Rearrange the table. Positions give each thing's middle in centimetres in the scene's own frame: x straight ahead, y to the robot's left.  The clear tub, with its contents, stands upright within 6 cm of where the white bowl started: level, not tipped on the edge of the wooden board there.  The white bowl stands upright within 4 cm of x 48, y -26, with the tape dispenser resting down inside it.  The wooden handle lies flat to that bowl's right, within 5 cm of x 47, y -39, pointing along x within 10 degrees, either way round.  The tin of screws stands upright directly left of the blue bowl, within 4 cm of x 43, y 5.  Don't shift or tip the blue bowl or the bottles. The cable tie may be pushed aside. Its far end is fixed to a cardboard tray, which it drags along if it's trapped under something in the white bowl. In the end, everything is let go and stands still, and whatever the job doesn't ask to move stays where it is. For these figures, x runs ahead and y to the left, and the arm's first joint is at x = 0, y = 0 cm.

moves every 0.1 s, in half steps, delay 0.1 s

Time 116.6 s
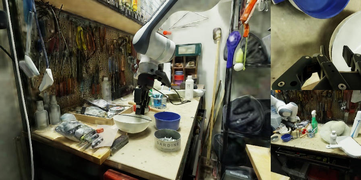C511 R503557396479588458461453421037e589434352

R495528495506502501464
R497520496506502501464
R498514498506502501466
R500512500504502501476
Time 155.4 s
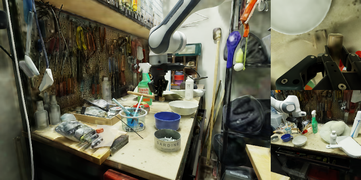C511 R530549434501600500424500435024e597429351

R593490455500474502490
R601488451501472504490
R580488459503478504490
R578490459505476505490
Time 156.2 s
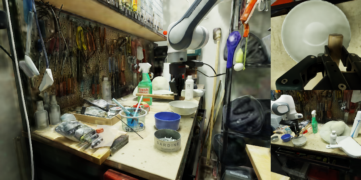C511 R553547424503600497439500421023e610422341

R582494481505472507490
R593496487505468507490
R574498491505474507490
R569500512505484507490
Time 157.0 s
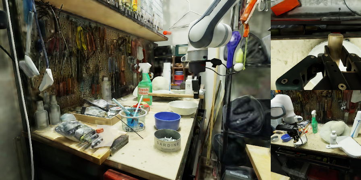C511 R575546425502600498452499412023e620420334

R545514567505496503490
R546516583505496503490
R534516575505496503490
R531526582503496504490
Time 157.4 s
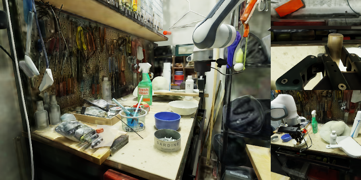C511 R584546432502600498452500412023e620420337

R530532586503496504490
R531538594503498506490
R518558586503498506490
R503570573503498506490
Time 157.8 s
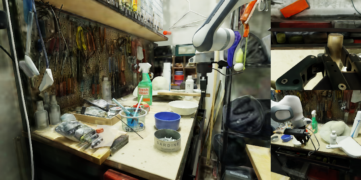C511 R590549441502600499453500412023e617422343

R488576559503498506490
R484562546503498506490
R484552535503498506490
R483544530503498506490
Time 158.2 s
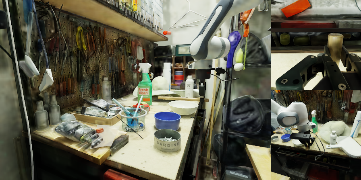C511 R591557447503600498453500412023e612425351

R484536525503498506490
R486534523503498508490
R487532521503498508490
R489532520505498507490
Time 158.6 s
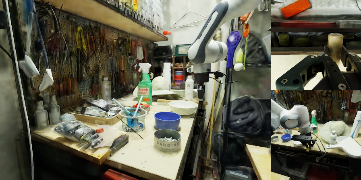C511 R590561448503600498453499412023e610427355

R489528520505498505490
R491528518505498505490
R491528518503498508490
R491526518503500508490
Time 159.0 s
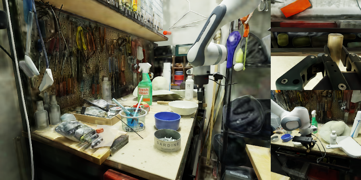C511 R590564448503600498454500411023e609428356

R491520518503500508490
R493516518505500505490
R493514516505498505517
R493514516505498505517
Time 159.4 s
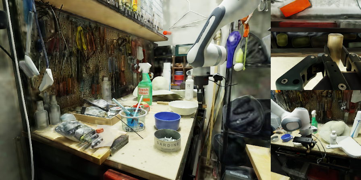C511 R590565448503600498453500412023e608429357

R493514516503500506517
R493514516503500506516
R493514516503500506508
R493514516503500506500
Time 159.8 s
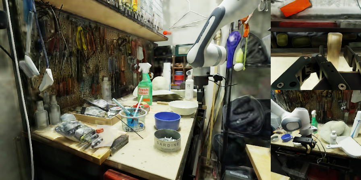C511 R590565449503600498453500411040e608429357

R493514516503500506500
R494512513503498506500
R498508511
R499504506
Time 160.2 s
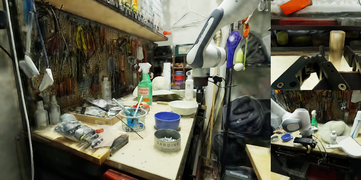C511 R589567450501600499453499412040e608429358

hold
R496498503
hold
hold
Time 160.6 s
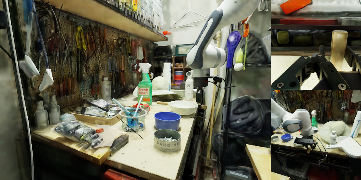C511 R589567450500600499454500411040e608430359

hold
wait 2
R500476498
R500452498
R493412495496500501500
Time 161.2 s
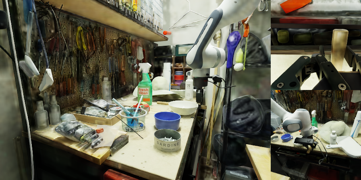C511 R589566451500600500454500411040e608430358

R488376488492500503500
R464368480481500508500
R442376472473500509500
R434416471470500512500
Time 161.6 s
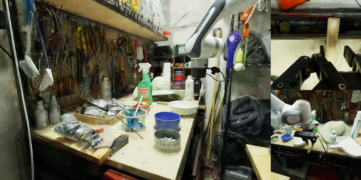C511 R585553452496600496455495411040e610427354

R436456475470500512500
R449486479473500509500
R463502486475498507500
R476508492480498504500
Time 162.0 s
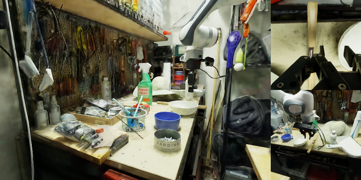C511 R575544448489598484456480413040e610427354

R481506495484500501500
R485504495486500501500
R484500493486500503500
R484500493486500503500
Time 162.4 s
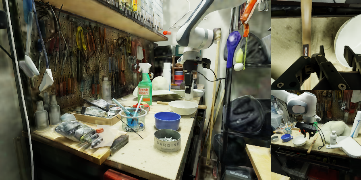C511 R571545448487597478457474414040e608429357

R484500493486500503500
R486500492488500500500
R493498493490500500500
R497498494491500498500
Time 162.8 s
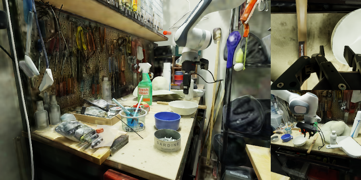C511 R568546448485595474457470415040e607430359

R503496493493500497500
R505496493493500497500
R505496493
R505496493
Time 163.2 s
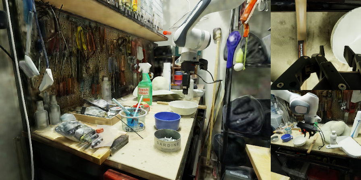C511 R568546448485595473458469415040e606431360

R505496493
R505496493
R505496493
R503496495
R504498497
hold
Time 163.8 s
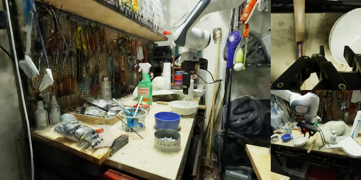C511 R568545447485595471458467415040e606431361

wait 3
R501522492
R497540484
R497540484
R493548483
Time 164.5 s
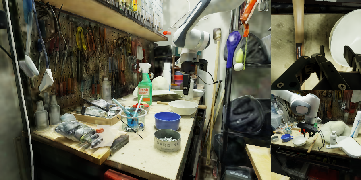C511 R568547446486594469458466416040e606432361

R491546485
R491544485506502501500
R492532487507502503500
R494528487507502503500
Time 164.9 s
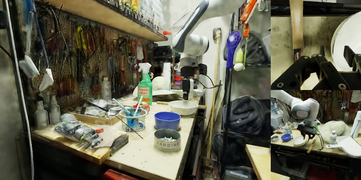C511 R568553445487594468458466416040e605433363

R494524489505502503500
R494524489505502503500
R494520491505500503500
R494520491507500503500
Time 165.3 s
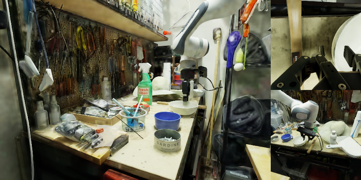C511 R567556444487594468457466417040e604433363

R492522491507500503500
R492524489507500503500
R494520491507500503500
R495516493507500503460
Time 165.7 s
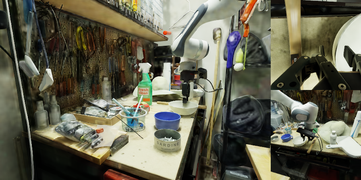C511 R567558443486594469457466417040e604434364

R497510494505500503460
R497508494505500503462
R497506494505500503472
R497506494505500503481
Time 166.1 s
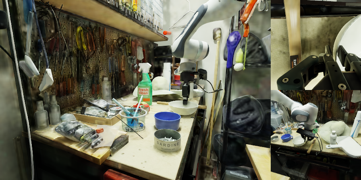C511 R567559443486594469457466417015e604434364

R497506494504500501491
R497506494504500501495
R497506494504500501495
R497506494504500501495
R497506494
R497506494
R497506494
R497506494
R497506494
R497506494
R497506494
R497506494
R497506494
R497506494
R497506494
R497506494
R491492498
R484480503
R463476511
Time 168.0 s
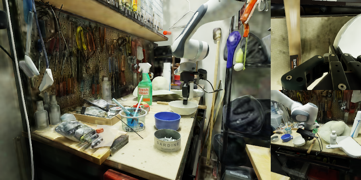C511 R566559443486594469457466417005e604434364

R446474518
R450476517
R450484517
R454494516
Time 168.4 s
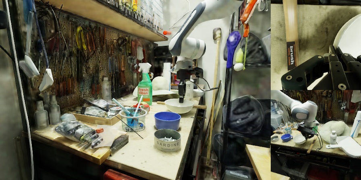C511 R561557445486595471458468415005e602434364

R458498516
R462498515
R470502512
R475504509
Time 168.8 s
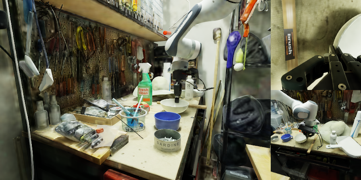C511 R556557447486595471458468415005e600436365

R479506506
R482504503
R484508503
R486512503
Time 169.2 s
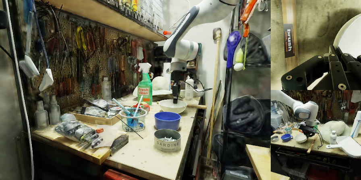C511 R554558447486595471458468415005e599437367

R486512503
R488512502
R488512502500502500531
R488512502500502500531
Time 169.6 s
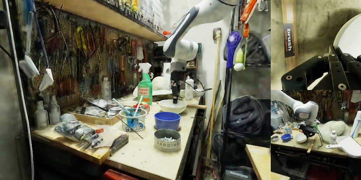C511 R554559447486595471458467415006e599438367

R488512502500502500529
R489508504502502500520
R491504506502502500512
R491502506
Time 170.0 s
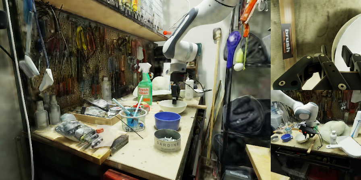C511 R554560447486594470458467416035e599438368

R493500505
R495500505
R495500505
R495500505
R495500505
R495500505
R496502503
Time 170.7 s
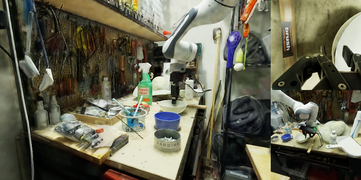C511 R553560447486594470458467415036e598438368

hold
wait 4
R503474506
R506446511
R494406509504506497540
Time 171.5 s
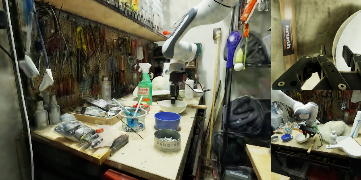C511 R552559448485595471457468415036e598438367

R484372499503512495540
R455362476506520489538
R433366455509526484529
R425404445513528479521
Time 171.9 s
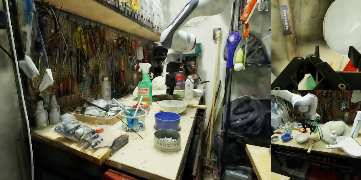C511 R545545451483596476450471419060e599435363

R428438442512530477512
R446470451513528479500
R452494462515528481500
R453506466517530481500
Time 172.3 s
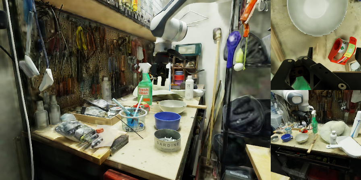C511 R530534444487598484436479426077e597432356

R457508465515528481500
R455514465515526483500
R458518471513522483500
R465520478514520485500
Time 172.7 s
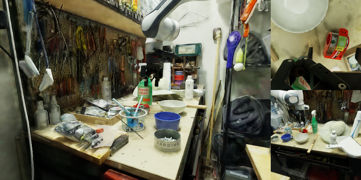C511 R519535438492599491424488436077e593432353

R475522486512516486500
R489514496508510490500
R496514501506506491500
R499512504506504491500
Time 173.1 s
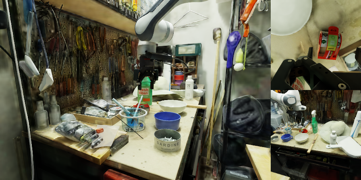C511 R513538434495600495418493443077e590433352

R497512505506504491500
R495512505506504491500
R492512503507502493500
R493510505509502492500
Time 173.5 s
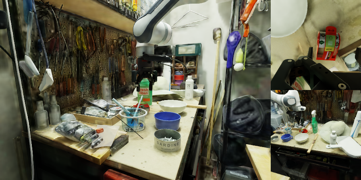C511 R511540434496600496416495446077e589434352

R495510505509502492500
R499508506507502493500
R503504508505500493500
R508502511505498493500
